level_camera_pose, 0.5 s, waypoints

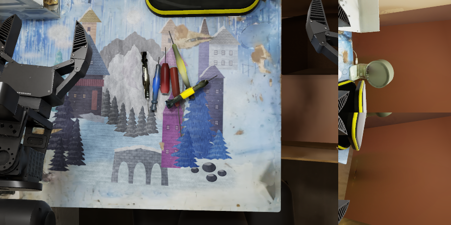R 203 631 190, -22 27 94, 97 -3 24, 94. L -242 629 151, 12 26 96, 99 -1 -12, 94. Camera 853, -9 100 -1, 100 9 0
R551658297478527594597497524094 L440657288512526596599499488094

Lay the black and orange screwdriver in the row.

R550657297478527594561429535032
